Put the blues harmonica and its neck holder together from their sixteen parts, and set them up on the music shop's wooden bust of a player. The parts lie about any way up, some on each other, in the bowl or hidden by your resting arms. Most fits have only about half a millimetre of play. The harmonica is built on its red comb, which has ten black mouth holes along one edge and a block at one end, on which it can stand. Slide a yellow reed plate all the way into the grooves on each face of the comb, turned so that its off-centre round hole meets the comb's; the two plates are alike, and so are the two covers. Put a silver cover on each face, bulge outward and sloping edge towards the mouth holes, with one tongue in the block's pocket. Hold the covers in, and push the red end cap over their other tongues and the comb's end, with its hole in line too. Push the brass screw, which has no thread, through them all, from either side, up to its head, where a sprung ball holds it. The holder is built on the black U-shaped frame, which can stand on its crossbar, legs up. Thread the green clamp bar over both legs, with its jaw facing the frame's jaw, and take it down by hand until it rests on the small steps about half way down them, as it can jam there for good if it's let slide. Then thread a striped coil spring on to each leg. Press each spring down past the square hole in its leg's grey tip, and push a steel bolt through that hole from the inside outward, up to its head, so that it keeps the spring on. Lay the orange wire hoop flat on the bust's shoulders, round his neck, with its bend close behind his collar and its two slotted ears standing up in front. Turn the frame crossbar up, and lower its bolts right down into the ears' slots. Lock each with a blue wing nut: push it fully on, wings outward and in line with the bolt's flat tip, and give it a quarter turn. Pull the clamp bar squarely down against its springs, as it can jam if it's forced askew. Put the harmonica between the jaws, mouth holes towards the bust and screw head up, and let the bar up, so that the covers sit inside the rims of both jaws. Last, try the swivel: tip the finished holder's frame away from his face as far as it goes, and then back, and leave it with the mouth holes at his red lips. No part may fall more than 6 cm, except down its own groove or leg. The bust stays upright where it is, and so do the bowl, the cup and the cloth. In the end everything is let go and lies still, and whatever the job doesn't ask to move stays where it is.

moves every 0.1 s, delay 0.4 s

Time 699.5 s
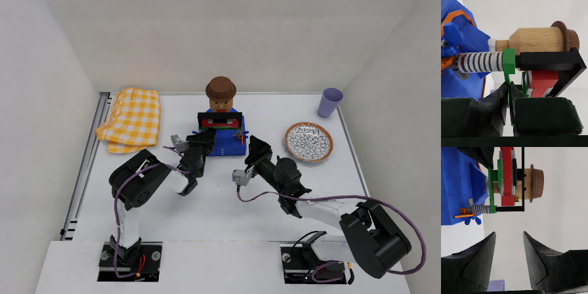C558 R521682371435507576500400509041 L489695396511496599500400496005

L503501496
L503500496
L503500497
L503500497
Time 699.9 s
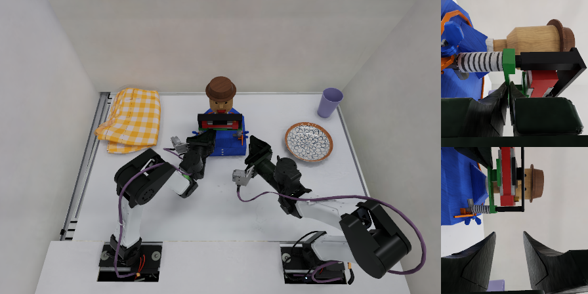C558 R521682371435507576500400509041 L489695395511492599500400492005

L503500498
L503500498
L503500498
L503500498
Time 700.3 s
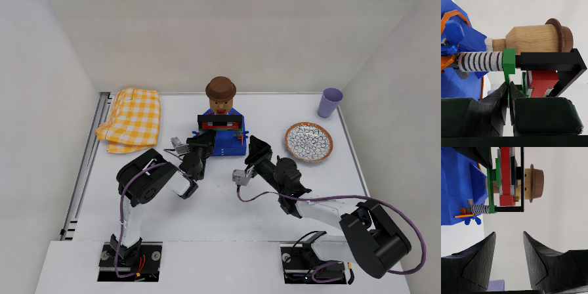C558 R521682371435507576500400509041 L489695395510490599500400490005

L502500498
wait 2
L501500499499500501514
L501500498
L500502497
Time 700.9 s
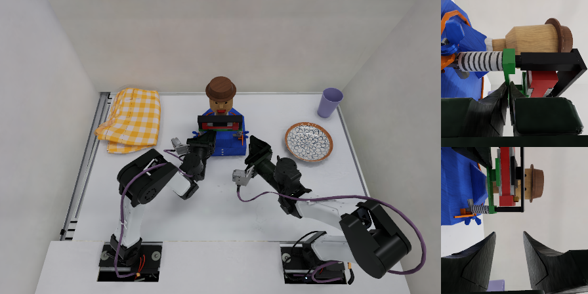C558 R521682371435507576500400509041 L489695394510490599500401490005

L498503498498500501491
L498500498498500500490
L498500497498500500493
L498501497
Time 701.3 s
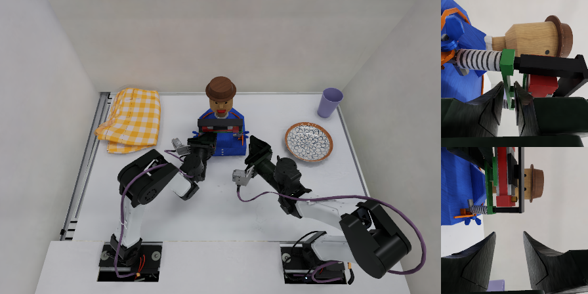C558 R521682371435507576500400509041 L490695393510490599501401490018

L498501496
L499501496497500501500
L499501497497500501500
L499501497497500501500
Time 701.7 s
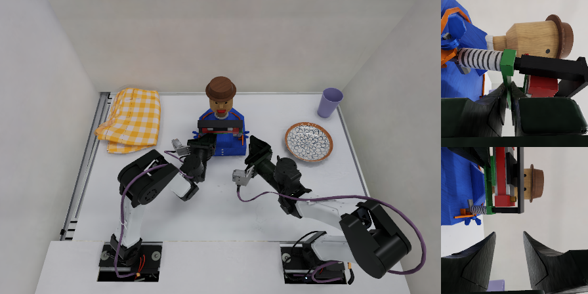C558 R521682371435507576500400509041 L490696393510490599501401490008

L499501498497500501500
L499502498497500501500
L499502498
hold
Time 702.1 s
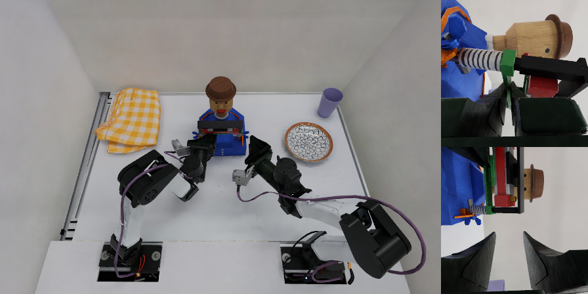C558 R521682371435507576500400509041 L490696393510490599501401490008

hold
hold
hold
hold
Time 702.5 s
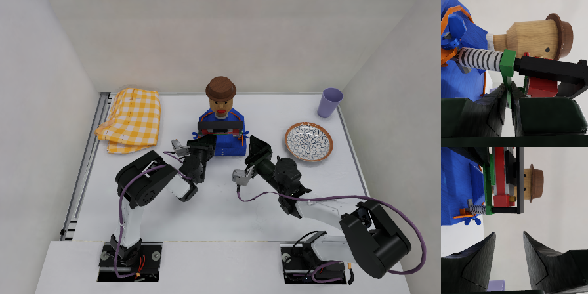C558 R521682371435507576500400509041 L490695392511491599502400491008

L500501501
L501500501501500500500
L500498503
L498497504502499500500
L498497506
L498496508
L499503509500499501500
L500509511498500502500
L502510512495500502500
L504511512492501502500
L507510512490502502500
L509508510489503502500
L508506511488502502500
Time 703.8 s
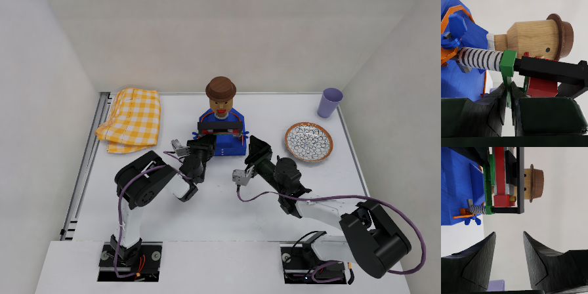C558 R521682371435507576500400509041 L490696392511492599501400492008

L508505512488502501500
L507503512489502501500
L507502512490502501500
L506502512491502501500
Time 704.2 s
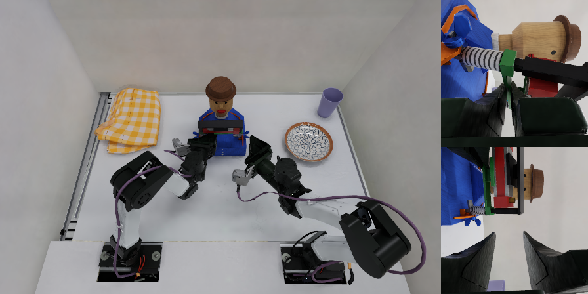C558 R521682371435507576500400509041 L490696393511499599501400499008

L505503511491502501500
L503502511492501501500
L502501511493501501500
L502500511494501501500
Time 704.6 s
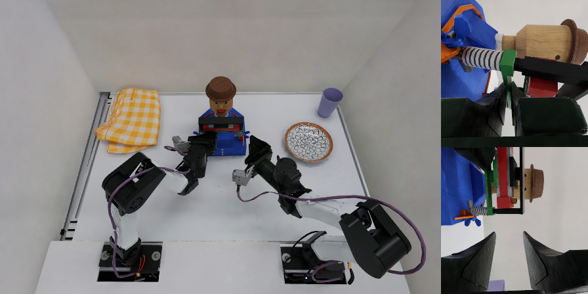C558 R521682371435507576500400509041 L490696394510508599501400508008

L502499511495501500500
L502498511496501500500
L502496510
L502496509
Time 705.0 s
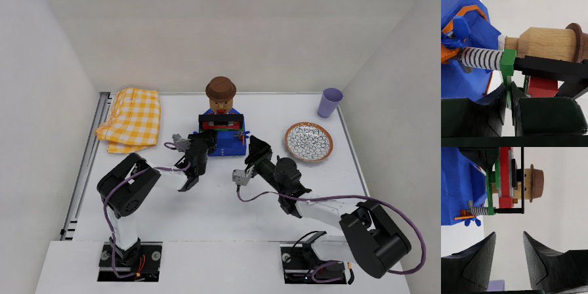C558 R521682371435507576500400509041 L490696395509514599501401514008

L502496508
L502496508
L502496509
L502496508
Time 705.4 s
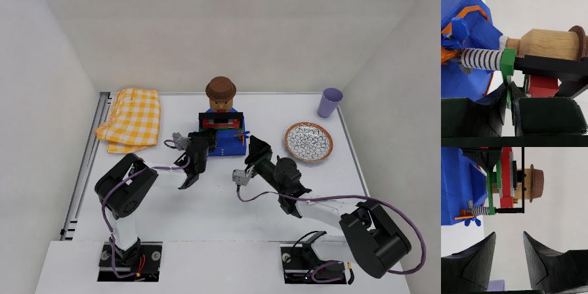C558 R521682371435507576500400509041 L490696396509518598501402518008

L502497505
L502498502
L502498501
L502498501
